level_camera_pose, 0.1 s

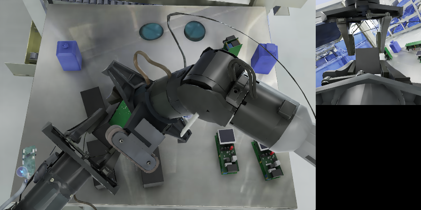R -39 504 217, -47 85 22, 71 52 -48, 48. L -70 530 195, 62 -2 79, 65 58 -50, 41. Camera 712, 2 91 41, 100 -2 0
R490626304453585522571552452048 L482632299562498579565558450041

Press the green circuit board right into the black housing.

R494622305453585524570552452005 L482633299561498579566557451000
